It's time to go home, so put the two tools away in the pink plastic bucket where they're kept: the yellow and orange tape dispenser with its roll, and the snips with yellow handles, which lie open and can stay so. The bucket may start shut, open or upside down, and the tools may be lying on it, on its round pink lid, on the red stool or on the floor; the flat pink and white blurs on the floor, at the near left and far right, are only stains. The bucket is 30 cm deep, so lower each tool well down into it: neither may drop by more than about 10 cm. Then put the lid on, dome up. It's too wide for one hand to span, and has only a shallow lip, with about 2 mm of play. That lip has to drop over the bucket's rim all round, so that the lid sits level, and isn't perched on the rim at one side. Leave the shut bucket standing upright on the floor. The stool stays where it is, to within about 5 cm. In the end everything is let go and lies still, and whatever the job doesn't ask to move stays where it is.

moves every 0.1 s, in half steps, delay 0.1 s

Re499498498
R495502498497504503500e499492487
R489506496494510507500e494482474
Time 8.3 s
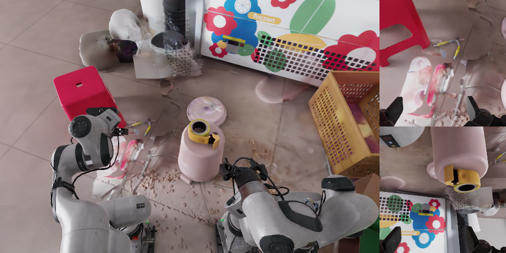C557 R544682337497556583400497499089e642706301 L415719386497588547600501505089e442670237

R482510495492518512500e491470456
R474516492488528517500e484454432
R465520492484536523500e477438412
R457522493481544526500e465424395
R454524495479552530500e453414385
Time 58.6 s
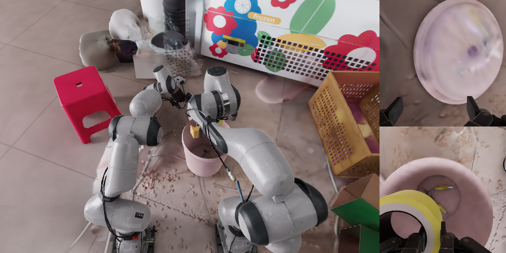C557 R529722395506600497495497400022e558644282 L500792481547588495588453494089e446692372

R493492503498506501490 L526550565503492479500
R494494501 L528518546504498485500
L530496532503500488500
L532486521504502489500
L529482511502504490500
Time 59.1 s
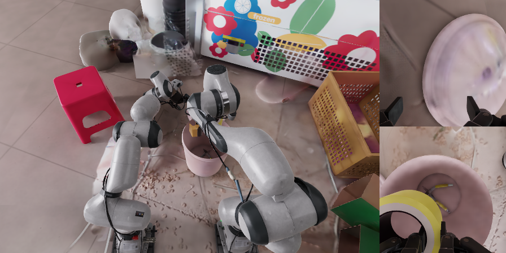C557 R528721395506600497492497400022e558644282 L499803489553585499585447498089e445708377

L525484506500504491500
L524486504498504492500
L520490500499504494500
L513496500
L508498498
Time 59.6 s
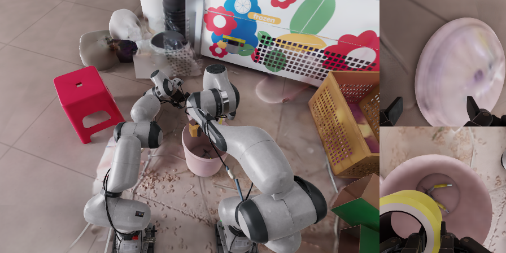C557 R528721395506600496492496400022e558644283 L502801490556583499583444498089e445710378

L505500497
hold
hold
L497500497
L495500498
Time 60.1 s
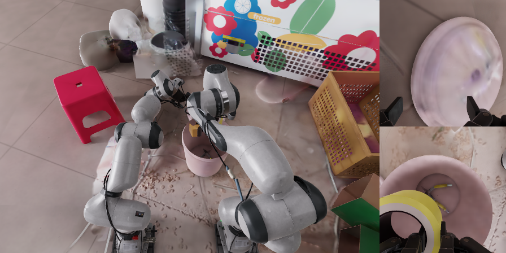C557 R528721395506600496492496400022e558644283 L503801490557582498582443497089e445711378

L495500498
L495500498
L495500498
hold
hold
hold
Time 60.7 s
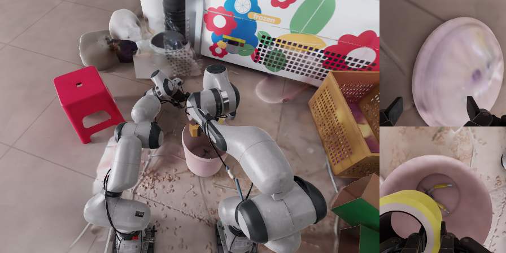C557 R528721395506600496492496400022e558644283 L503801490556583498583444497089e445711378

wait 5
R502522499
R502540499
R502580499
R499612503
R498638505
R498652505
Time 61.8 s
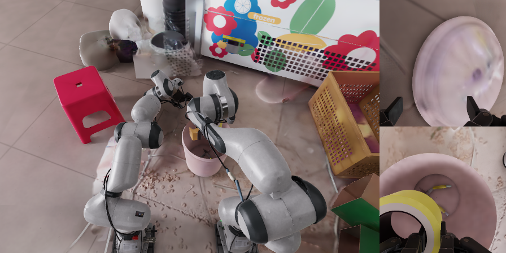C557 R528730394506600495492496400022e558644284 L503801490556583498583444497089e445710378

R498658505
R498658505
R496660506
R496660506
R494662505
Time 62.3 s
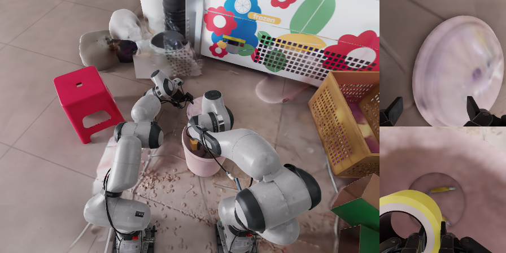C557 R529758394506600495493496400022e557643292 L503801490556583498583444497089e445710378

R494662505
R495648504
R496634506
R496612506
R495596504
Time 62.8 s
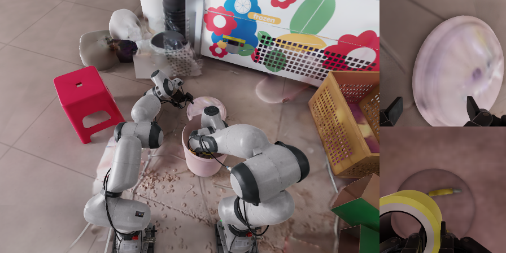C557 R529784394504600495492495400022e555643309 L503801490556583498583444497089e445710378

R495576504
R495560503
R494542501503500497527
R494528501503500497527
R495518503503498497527
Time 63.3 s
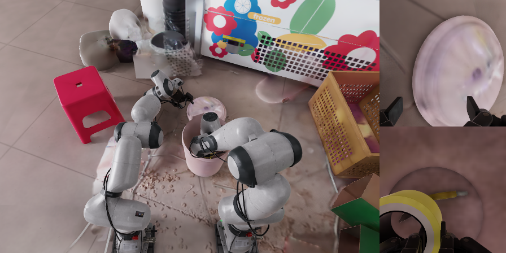C557 R529795395505600494492495400026e555645321 L503801490556583498583444497089e445710378

R494514501503498497518
R495514498503498497510
R497516497
R496516495
R495516494
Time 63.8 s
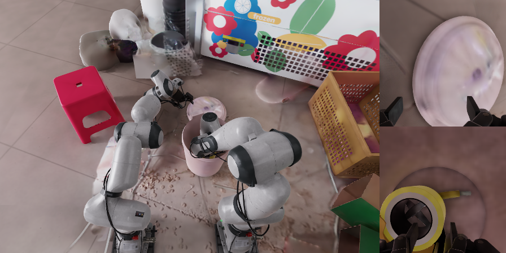C557 R529795396505600495492496400049e555645322 L503800490556583498583444497089e445710378

R495514494
R495508494
R497504495
hold
hold
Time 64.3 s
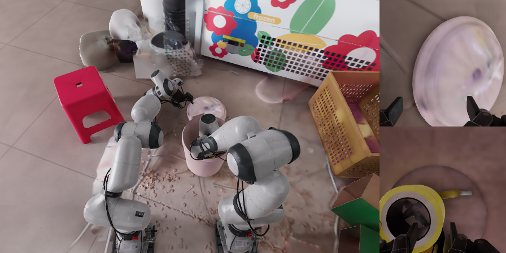C557 R528797395506600495492496400049e555645324 L503800490556583498583444497089e445710378

hold
R503496501
R503496501
R504496500
R504496500
R504496500
R503496501
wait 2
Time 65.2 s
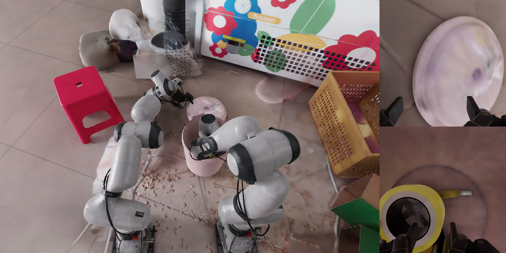C557 R528797395506600496492496400049e555645324 L503800490556583498583444497089e445710378

hold
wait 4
R500482500
R500462500
R501418497
R498380496
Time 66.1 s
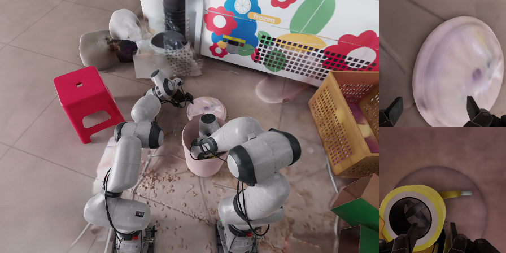C557 R529795395507600497492497400049e555645320 L503800490556583498583444497089e445710378

R496342495
R494318496
R493306494
R492304493498498505500
R490310493496496506500
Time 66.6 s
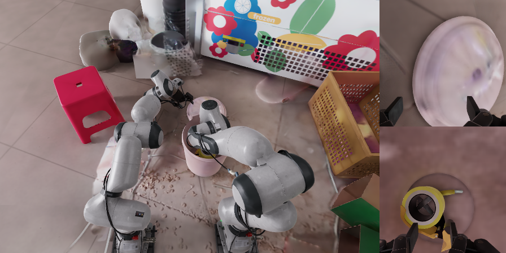C557 R529767396509600497491498400049e556642299 L503801490556583498583444497089e445710378

R489318494496496506500
R493346510495490509500
R497370528496486511500
R512406569500472515540
R527432605502460519540
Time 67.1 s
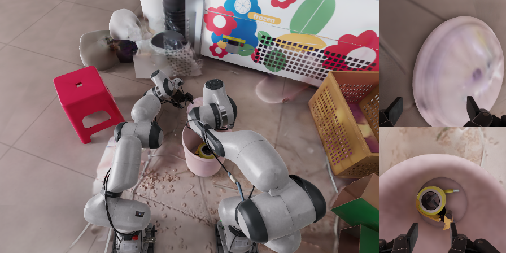C557 R531736397508600501494501400050e558644284 L503801490556583498583444497089e445710378

R543454639503450521538
R553470665506444522529
R556492686508438523520
R555510695511434524511
R552542692514430525500
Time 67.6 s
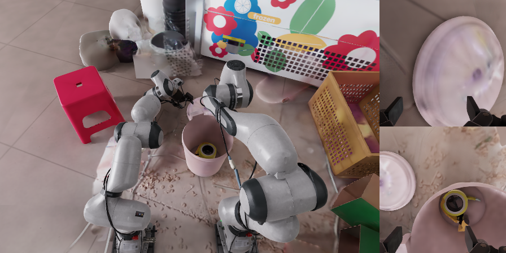C557 R542726420497600509524509403088e561642296 L503801490556583498583444497089e445710378

R550568688514428526500
R545602673516428526500
R541624660516430526500
R534646645517432523500
R532656635517436523500
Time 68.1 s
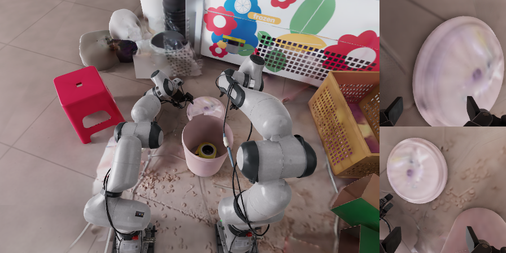C557 R552739447478597513560524424089e563645322 L503801490556583498583444497089e445710378

R532660631517436523500
R531662629519438522500
R532664631520438524500
R530664632521438526500
R528664631520440528500
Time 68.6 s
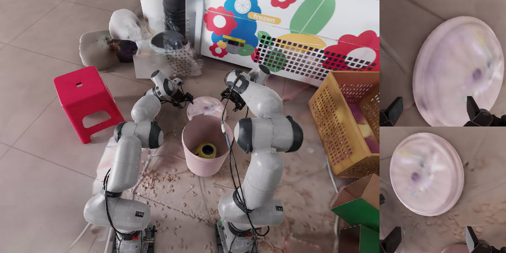C557 R560767464463592510581537455089e567658349 L503801490556583498583444497089e445710378

R527664629518440529500
R524648619518446529500
R520634610517452527500
R515602590514462525500
R510574573512472521500
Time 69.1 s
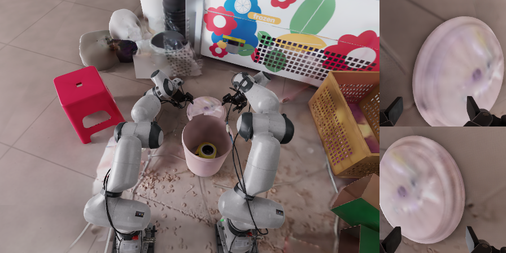C557 R565794480451587503586549487089e576684371 L503801490556583498583444497089e445710378

R507544552509482515500
R505524535507488510500
R504512522504492509500
R504508514503494507500
R504508509502496508500
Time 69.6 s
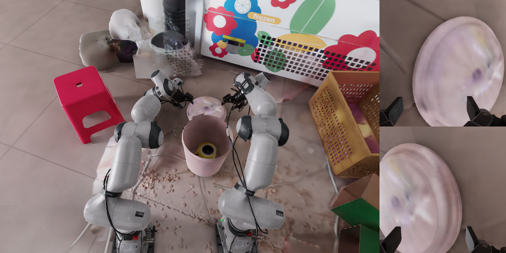C557 R566800487447585502584553496089e580698377 L503801490556583498583444497089e445710378

R504512505501496506500
R505514502501498506500
R503512503
R501506502
hold
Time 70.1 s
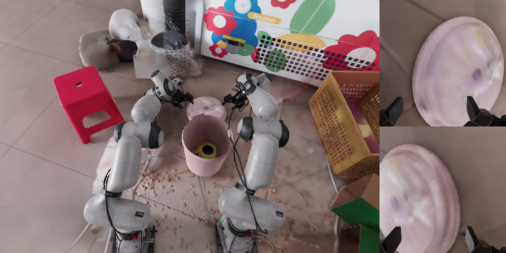C557 R567801488444583502583556497089e581702377 L503801490556583498583444497089e445710378

R496496500
R497494499
R498498496
R500498496
R500500496
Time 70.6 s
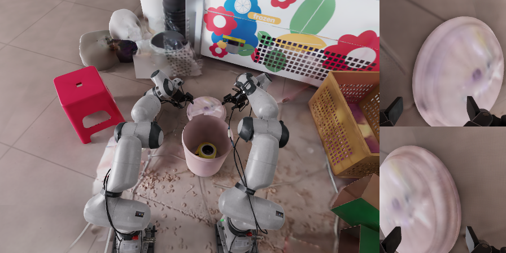C557 R567801489443582502582557498089e582703377 L503801490556583498583444497089e445710378

R500500496
R500500496
R500500496
R500500496
R500500496
R500500496
R500498496
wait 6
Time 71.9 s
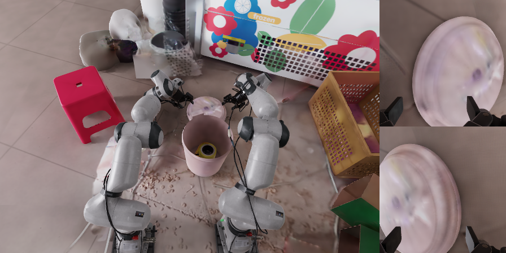C557 R567801488444583501583556498089e581702377 L503801490556583498583444497089e445710378

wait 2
R494514505 L506512499
R490526507500498500500 L510526498500498500500
R484544512500496500500 L516544497500494500500
R480562518502494499500 L522556496500492500500
R481564522 L522554496500494500500
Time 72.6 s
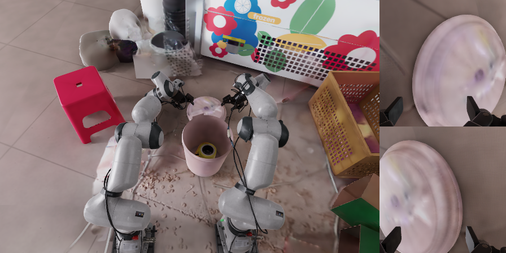C557 R565803487444583500583556498089e581702378 L504804490556583499583444498089e446712378

R485560525 L521546497
R490546527 L515532500
R495534527 L511520504
R498526525 L510514507
R498524523 L510512507
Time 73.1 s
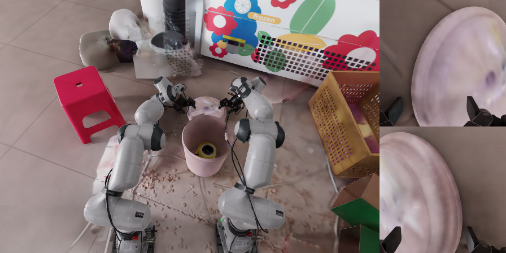C557 R562811487444583498583556499089e579708379 L507812488556583499583444499089e447716378

R497524521 L510512507
R497524521 L510514507
R492520521 L511514506
R490516522 L515514504
R488516521 L517514503
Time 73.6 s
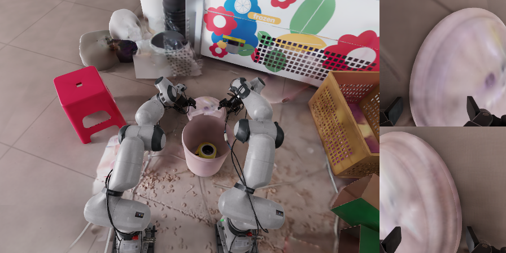C557 R561812487445583498583555499089e579709380 L508812489557582499582443498089e448717378

R485516520 L518514501
R482516519 L522514499
R480516518503500503500 L522514496
R474516516503498505500 L529512495
R468516517503498505500 L532512494
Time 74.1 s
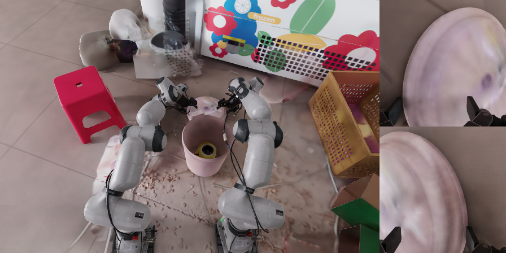C557 R559812488445583498584555500089e578709380 L510812489557582499582443497089e449718378

R455516517502498508500 L545510492499496498500
R434514515501498511500 L562508491
R435514517501498511500 L561508489
R435514517501500511500 L561508489
R435514517501500513500 L561508489
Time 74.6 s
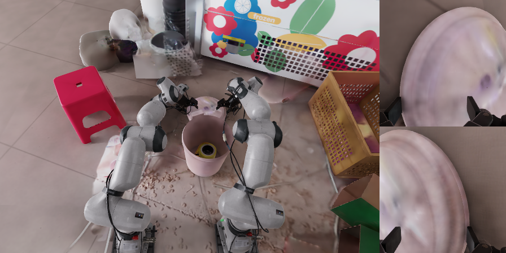C557 R558813487446584497584554501089e578709380 L511812489557582500582443498090e449718378

R435514517501500513500 L561508489
R435514517501500513500 L561508489
R435514517501500513500 L561508489
R435514517501500513500 L561508489
R435514517501500513500 L561508489
R435486517501500513500 L562480491
R435458517501500513500 L562452491
R436426514501500513500 L561420489
R434396509501500513500 L560392483
R429366495500500513500 L557360471498500496500
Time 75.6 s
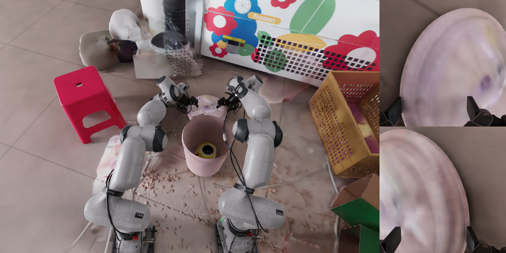C557 R559809489447585499585553502089e577707379 L512808491557582502582443498090e449716378

R426346479499500516500 L553344453497502497500
R423334463499500516500 L550332437494504496500
R422328455497500517500 L547328425492506497500
R419328449497498517500 L543328418490506498500
R417328446498498519500 L542330414490506498500
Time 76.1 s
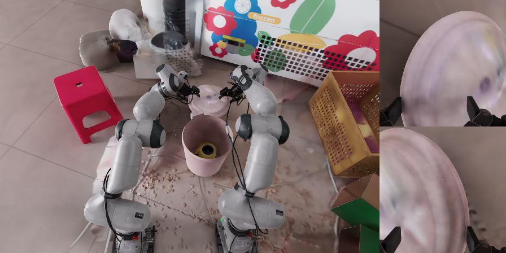C557 R560784489449586503586551502090e577690374 L513782493557582506582443495090e448700375

R416332447498498519500 L541334413490506498500
R416334448498498519500 L541338413490506498500
R415334451498498519500 L540340415490504498500
R417334455499498518500 L541340417490504498500
R416336453499496518500 L540342415492504497500
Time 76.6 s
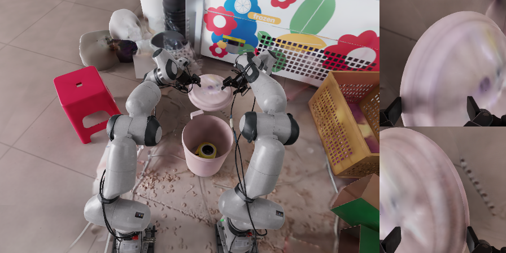C557 R560754483449586505586551501090e576673363 L512753488557582506582443492090e446683368

R415338451499496518500 L541344413492504497500
R416346433501496517500 L540354396492504497500
R415356416501498517500 L538364379493506499500
R412382387501498517500 L536390349493506499500
R410402363501498517500 L531414325493506499500
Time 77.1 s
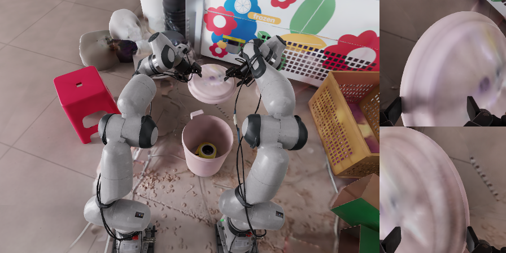C557 R559728474449586508586551501090e574660350 L512726480557582506582443490090e444670358

R407434343501496517500 L527446302493504499500
R406458332502496519500 L525470288494504496500
R406476327504494518500 L522490282497504495500
R407484329508496516500 L522500282499502494500
R409488333509496515500 L522506282499502494500
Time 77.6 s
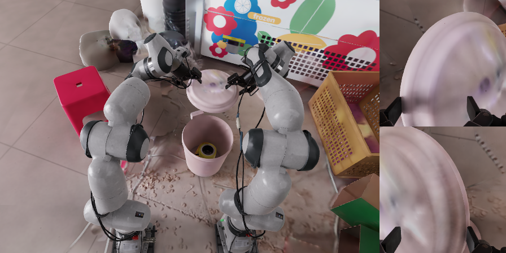C557 R557718447448585507585552498090e567646325 L510715455556583503582445488090e441652336

R411486336511496515500 L521506285502502495500
R412484338513496514500 L522504287502502495500
R413482342513496514500 L521502289504502494500
R416482347513496514500 L521502294504502494500
R417480351513496514500 L518504297503502492500
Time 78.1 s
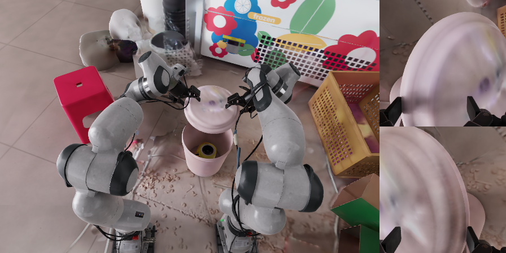C557 R554719416448585509585552497090e558642296 L507716425556583503583445486090e437643309

R421492373513494514500 L520518321503500492500
R424502394511494515500 L522532344501500493500
R428508430509492514500 L525542378502500495500
R431508457509492514500 L528544408
R436496486509492514500e500512471 L531532435499500494500
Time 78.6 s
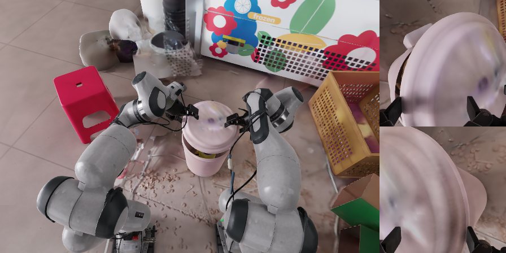C557 R551724393448585512585552497090e550648273 L504719402556583504582446484090e434643286

R440484504509492514500e506504489 L537518452499500494500
R441472516509492514500 L538508463499500494500
R443468520509492514500 L539502466499502494500
R442466523509490514500 L539502466498502492500
R442466523508490512500 L539502466498502492500
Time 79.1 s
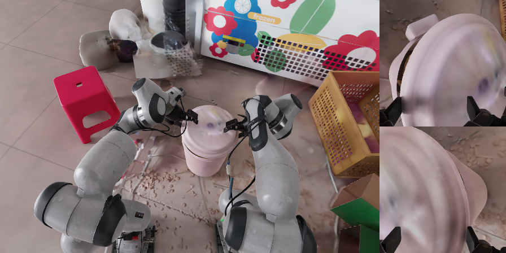C557 R551727389448585512585553497090e549650269 L504722399555583505583446484090e433643283

R442466523508490512500 L539502466498502492500
R442466523506490513500 L538500467499502494500
R442466523506490513500 L539500464497502495500
R439474520507490510500 L534512464498502490500
R436484519506490508500 L531526462497502488500
R432494516506490504500 L528540461497502484500
R429502513505490502500 L524550458496502482500
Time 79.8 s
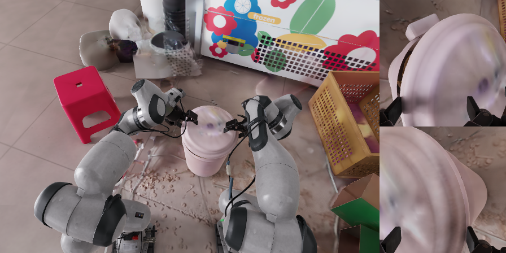C557 R550728389448585512585552497090e549650269 L503723399557582505582445484090e433643283

R432506514505490502500 L528548461495502485500
R436508514506492504500 L532544461497502488500
R440504519505492506500 L538536467496502491500
R443500524506492508500 L540530473497504493500
R442492531506492508500 L542520481497504493500
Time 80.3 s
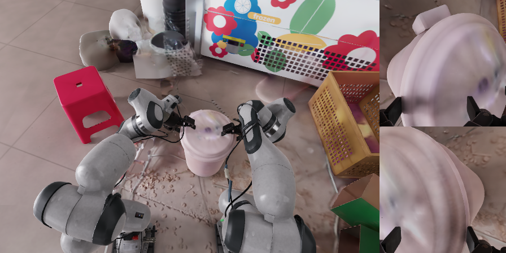C557 R549734388452587512587549497090e548650268 L502732397560580505579441485090e433643283

R443486538507492510500 L541514488497504493500
R442482542505492511500 L541510490497502493500
R443482544503490512500 L542508491495502494500
R442482542501490511500 L542504491492502493500
R442480542501490511500 L543502489492504493500
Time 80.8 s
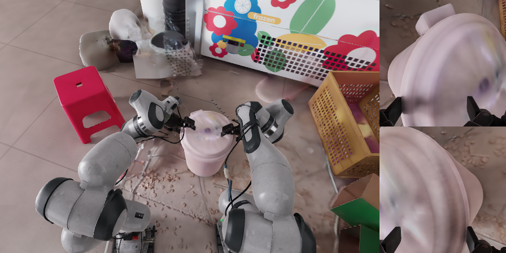C557 R549737389452587512587548497090e548649269 L502735399560580505580441485090e433643286

R443478540499490512500 L543500489490504493500
R443476538499490512500 L542500485490504493500
R442476536497490512500 L543500482489504494500
R444476535496492511500 L541500479489504494500
R443476533494492511500 L543500478487504495500
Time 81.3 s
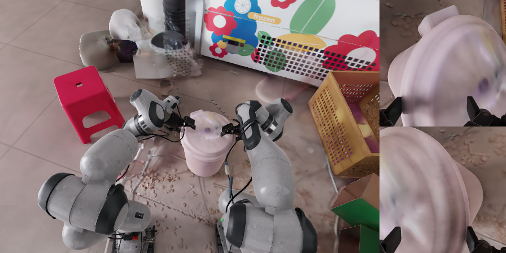C557 R549738390452587510587549496090e549648272 L502736400560580504580441486090e433642289

R443476533494492511500 L542498476486504493500
R443476533493492510500 L542496476484506494500
R442476531492492510500 L544496475484506494500
R442474531492492510500 L543496473484506494500
R443476529492492510500 L543500473483504497500
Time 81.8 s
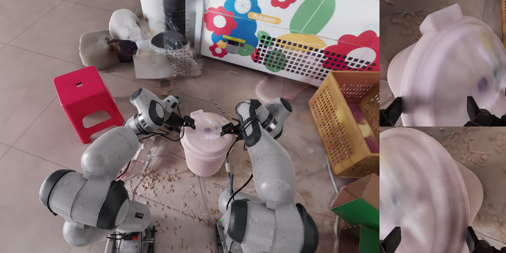C557 R549739391451587509587549494090e550647274 L502737401561580501579440488090e434642291

R442478527490492511500 L542500472483504497500
R441480525490492511500 L541502470483504497500
R441480525489492510500 L541504470483504497500
R441482525491492509500 L541504470484504499500
R440482523492490510500 L541504470484504499500
